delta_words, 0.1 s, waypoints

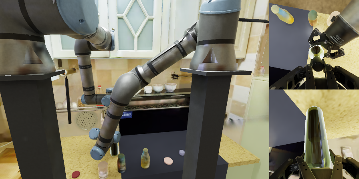R -182 651 987, 25 58 77, -95 1 30, 69. L -183 550 988, 1 100 1, -94 1 -35, 30. Camera 815, 0 23 97, 100 0 0

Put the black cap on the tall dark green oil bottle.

R left 1 up 1 tipleft 1 close 40 L right 1 down 2 near 1 tipaway 0 close 29
